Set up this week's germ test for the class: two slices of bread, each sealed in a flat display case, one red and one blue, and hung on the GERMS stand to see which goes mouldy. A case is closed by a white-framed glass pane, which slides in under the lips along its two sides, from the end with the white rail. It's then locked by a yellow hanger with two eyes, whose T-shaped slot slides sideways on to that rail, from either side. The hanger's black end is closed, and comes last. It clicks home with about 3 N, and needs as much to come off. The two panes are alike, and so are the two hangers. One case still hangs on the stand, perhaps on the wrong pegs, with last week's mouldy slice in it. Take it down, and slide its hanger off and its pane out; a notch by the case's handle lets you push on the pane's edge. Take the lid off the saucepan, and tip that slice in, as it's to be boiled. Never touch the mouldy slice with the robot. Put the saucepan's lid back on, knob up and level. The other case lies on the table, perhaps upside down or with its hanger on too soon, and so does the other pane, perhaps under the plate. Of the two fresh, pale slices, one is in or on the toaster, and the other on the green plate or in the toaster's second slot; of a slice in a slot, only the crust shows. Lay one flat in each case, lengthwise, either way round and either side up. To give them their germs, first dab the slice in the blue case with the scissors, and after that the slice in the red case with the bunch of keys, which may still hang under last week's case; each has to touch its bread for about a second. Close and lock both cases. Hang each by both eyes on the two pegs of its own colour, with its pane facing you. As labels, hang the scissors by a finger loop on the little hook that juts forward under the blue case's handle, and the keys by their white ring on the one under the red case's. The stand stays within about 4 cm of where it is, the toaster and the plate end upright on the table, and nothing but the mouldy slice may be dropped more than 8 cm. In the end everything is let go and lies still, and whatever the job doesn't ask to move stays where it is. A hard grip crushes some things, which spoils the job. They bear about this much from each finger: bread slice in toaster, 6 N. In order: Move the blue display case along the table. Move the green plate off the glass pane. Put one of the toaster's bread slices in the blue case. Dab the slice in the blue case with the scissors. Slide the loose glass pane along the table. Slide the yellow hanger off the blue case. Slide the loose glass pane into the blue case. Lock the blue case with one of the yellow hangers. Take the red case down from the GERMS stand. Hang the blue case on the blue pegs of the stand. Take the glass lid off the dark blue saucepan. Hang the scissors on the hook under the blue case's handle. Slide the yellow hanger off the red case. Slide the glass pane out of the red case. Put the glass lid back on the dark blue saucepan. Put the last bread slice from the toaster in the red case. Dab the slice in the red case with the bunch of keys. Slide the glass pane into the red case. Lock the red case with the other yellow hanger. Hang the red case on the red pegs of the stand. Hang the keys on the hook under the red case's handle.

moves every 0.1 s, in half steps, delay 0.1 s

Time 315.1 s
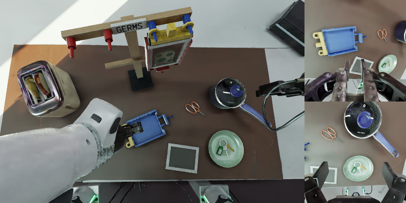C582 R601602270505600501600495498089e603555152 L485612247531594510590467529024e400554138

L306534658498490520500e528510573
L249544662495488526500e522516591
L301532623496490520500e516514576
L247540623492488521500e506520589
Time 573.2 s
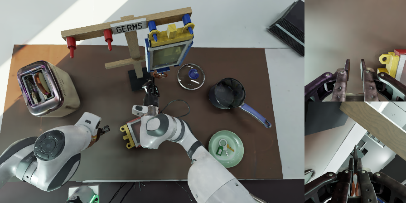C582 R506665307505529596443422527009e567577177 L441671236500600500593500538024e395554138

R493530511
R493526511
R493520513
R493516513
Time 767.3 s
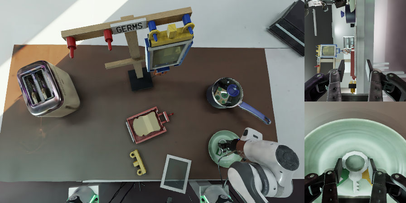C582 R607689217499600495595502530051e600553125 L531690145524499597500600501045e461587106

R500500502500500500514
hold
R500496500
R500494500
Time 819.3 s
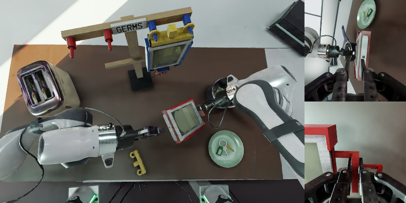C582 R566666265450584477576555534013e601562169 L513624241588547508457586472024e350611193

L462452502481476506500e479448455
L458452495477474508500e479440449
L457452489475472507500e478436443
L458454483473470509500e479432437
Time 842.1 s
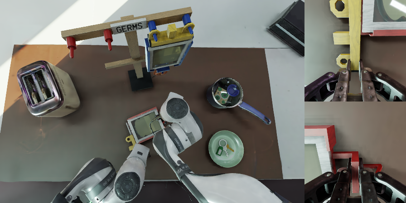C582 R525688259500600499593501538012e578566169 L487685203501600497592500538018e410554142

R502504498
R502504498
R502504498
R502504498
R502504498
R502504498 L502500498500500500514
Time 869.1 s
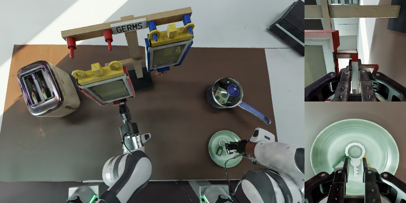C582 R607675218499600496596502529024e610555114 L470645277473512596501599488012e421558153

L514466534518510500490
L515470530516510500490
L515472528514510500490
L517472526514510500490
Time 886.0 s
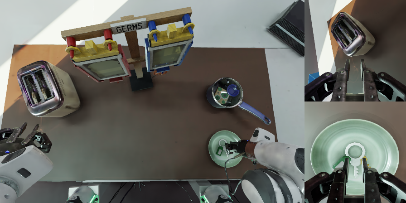C582 R607675218499600496596502529024e610555114 L411602247460578548581555478024e371561115

hold
hold
hold
hold
hold
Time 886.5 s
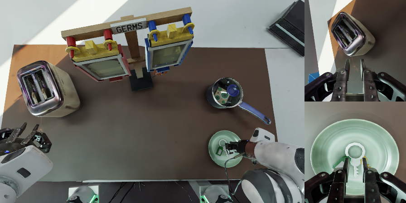C582 R607675218499600496596502529024e610555114 L411602246460578548581555478024e371561115

hold
hold
hold
hold
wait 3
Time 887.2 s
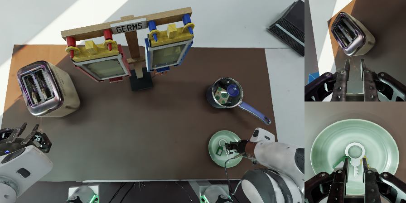C582 R607675218499600496596502529024e610555114 L411602246460578548581555478024e371561115

hold
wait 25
R500522498500498502540
R498540498500498502540
R498544498500496500540
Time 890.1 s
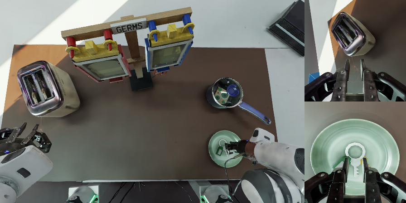C582 R607676218499600496596502530033e610555114 L411602247459578548581555478024e371561115

R500548500498498500528
R502548504496498500515
R503540508
R505540511
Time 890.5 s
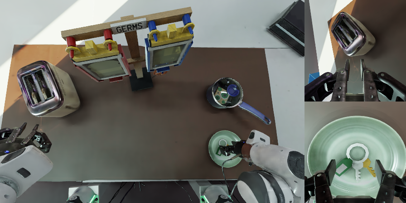C582 R607681216499600497595502530068e610554115 L411602247459578548581555478024e371561115

R505538511
R505538511
R505536509
R505536509
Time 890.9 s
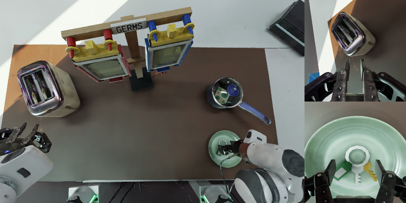C582 R607684216499600497595502530068e609554118 L411602247459578548581555478024e371561115

R503536508
R503532508
R503526508
R503520508
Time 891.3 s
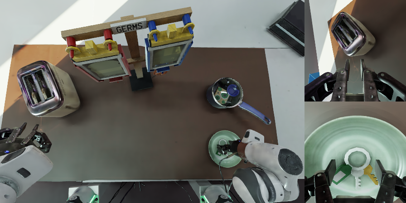C582 R607687216499600497595502530068e609553121 L411602247459578548581555478024e371561115

R503518510
R503516510
R503514508
R501510508
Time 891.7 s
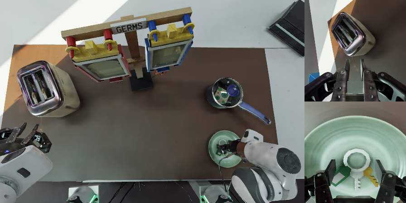C582 R607688216499600496595502530068e609553122 L411602247459578548581555478024e371561115

R499504510
R497500508
R495496506
R496496502
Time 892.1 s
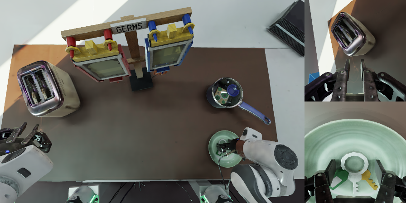C582 R608690217499600495595502531068e609553126 L411602247459578548580555478024e371561115

R496496498
R498498496
R498498496
R500498496
R498498496
R498498496
R498498496
R500498496
R500498496500500500460
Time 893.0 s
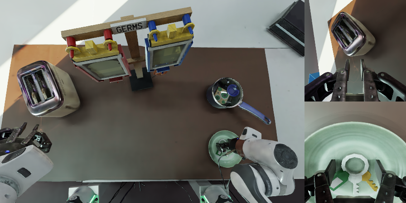C582 R607690218499600495595502531068e609553126 L411602247459578548580555478024e371561115

R500498496500500500460
R500498496500500500460
R500498496500500500460
R500498496500500500460
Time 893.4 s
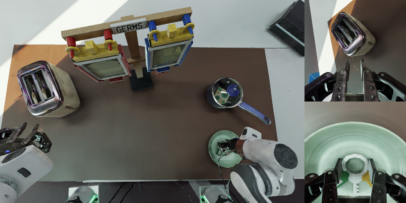C582 R607690218499600495595502531047e609553126 L411602247459578548580555478024e371561115

R500498496502500500460
R500498496502500500460
R500498496
R500498496
hold
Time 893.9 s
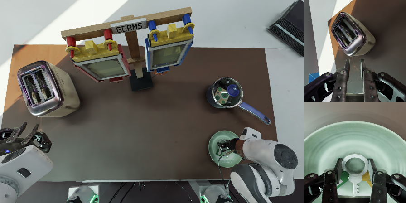C582 R607690218499600495595502531047e609553126 L411602247459578548580555478024e371561115

hold
R500486500
R502474504
R502446504
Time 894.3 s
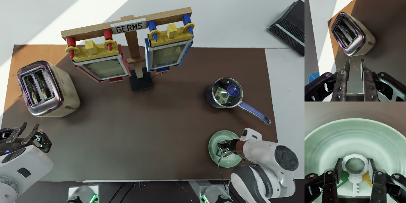C582 R607689217499600495595503531047e609553124 L411602247459578548580555478024e371561115

R502420502
R489388505
R477364510
R446360512
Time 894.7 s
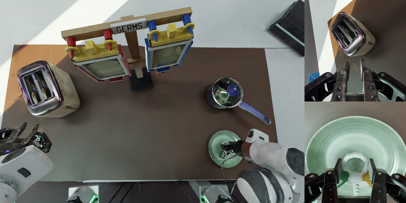C582 R607679217498600495595503531047e610554116 L411602247459578548580555478024e371561115

R422366514
R416388515
R420408515
R448444514
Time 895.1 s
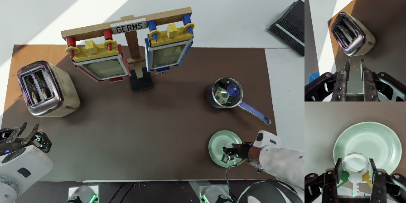C582 R597659217498600497594503533047e611557105 L411602247459578548580555478024e371561115

R472472513496504498490
R489490511496506498490
R493498509496506498490
R493498509496506498490
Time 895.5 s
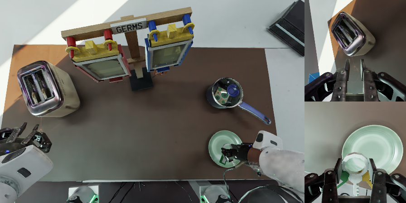C582 R593654218498600497594503533047e612558104 L411602247459578548580555478024e371561115

R493498509496506498490
R493498511
R495500511
R497504510
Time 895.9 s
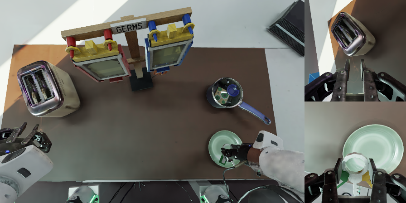C582 R592654218499600497595502531047e611557105 L411602247459578548580555478024e371561115

R499506508
R502506504
R502502502
hold
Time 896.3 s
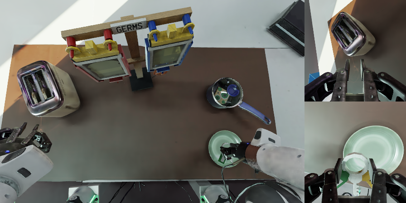C582 R592654219499600495595502530047e611557107 L411602247459578548580555478024e371561115

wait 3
R502498496
R502498496
R502498496
hold
hold
R502498498e500502496
R504498504500500496490e500500502
R507498511501502490490e497496510
R510496523504504482490e494494521
R514496536505504472490e488490537
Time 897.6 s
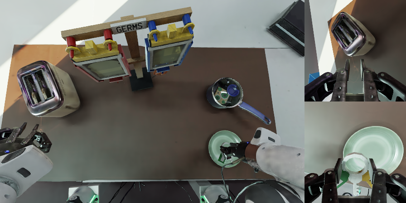C582 R592654219500600495596501529047e610556108 L411602247459578548581555478024e371561115

R517496550506506462490e484484555
R513498566509506457490e478480574
R505498583511506453490e474478592
R493498598513506451490e470478607
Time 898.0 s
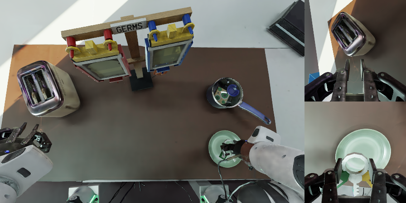C582 R594652224515599500596485525047e608555110 L411602247459578548581555478024e371561115

R480498610519504452490e467480617
R466496623525502452490e462484625
R449494631531500453490e458490628
R430494639537498456490e454496630
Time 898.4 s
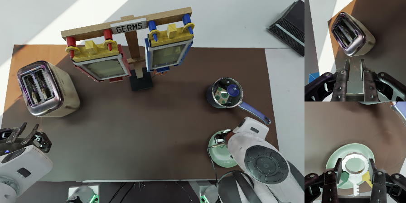C582 R593649237538592510590461517047e604553121 L411602247459578548581555478024e371561115

R408496645545496461490e449502631
R385498648548492467490e445508633
R363500648553488474490e443516633
R341504644556484482490e440524630
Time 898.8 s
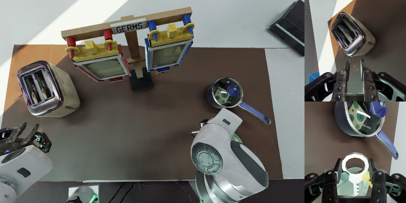C582 R581646255555578530581441505047e598553136 L411602247459578548581555478024e371561115

R322508638557480490490e438530626
R305514628559478498490e434538622
R290518616558474506490e433544617
R278524602555472514490e433550613
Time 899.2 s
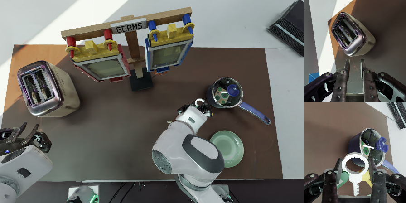C582 R557643272555561557578438492047e591556150 L411602247459578548580555478024e371561115

R269528585552472522490e432556607
R267530571549470529490e433560601
R269532555547470533490e433564593
R274534542540470537490e436566586
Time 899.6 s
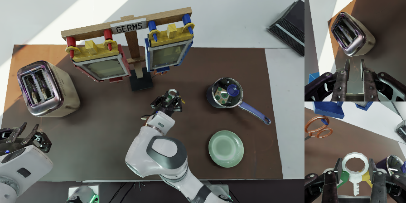C582 R526643283540547578586451486047e583562162 L411602247459578548580555478024e371561115

R282536528536470538490e437568578
R293536518532472540490e440568572
R308536509526472539490e445566564
R325536501522474539490e448564557
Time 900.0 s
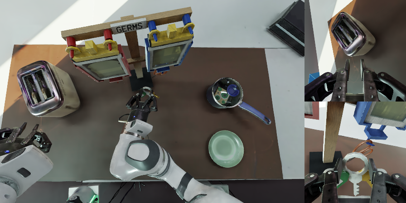C582 R497644285520536591595472490047e576569171 L411602247459578548580555478024e371561115

R343534497518476534490e452560549
R362534495515478530490e457556544
R382534493511482525490e462550538
R404532494508484521490e468544531
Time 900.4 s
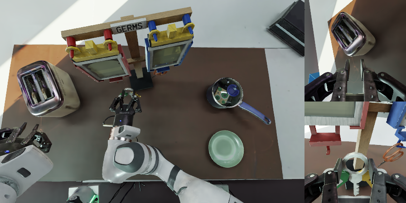C582 R478644285506530595599490497047e571574176 L411602247459578548580555478024e371561115

R426532494507486513490e473536525
R446530496503490506490e480530520
R458530497504490502490
R464530496502492502490
